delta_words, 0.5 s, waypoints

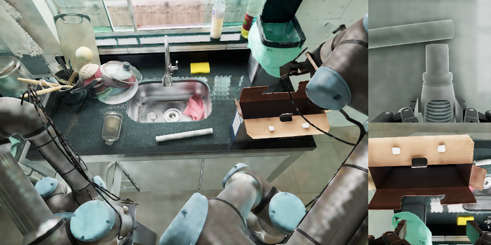R 342 498 480, -2 88 48, -100 -1 -3, 88. L -554 1125 225, 0 100 0, 3 0 -100, 57. Camera 917, -2 85 53, 100 2 0

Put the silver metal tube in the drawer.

R open 1 L right 16 up 188 away 38 cw 20 open 1
